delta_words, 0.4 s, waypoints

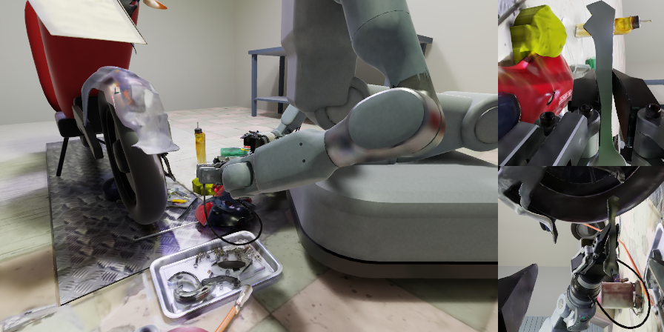R -32 267 983, -62 -3 -79, -6 100 1, 79. L -127 300 837, -37 23 90, 3 -97 26, 11. Camera 497, 0 33 94, 100 0 0

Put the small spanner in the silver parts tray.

R right 7 down 2 away 9 tipaway 0 open 2 L left 10 down 36 near 81 tipnear 21 ccw 5 tipright 1 close 11
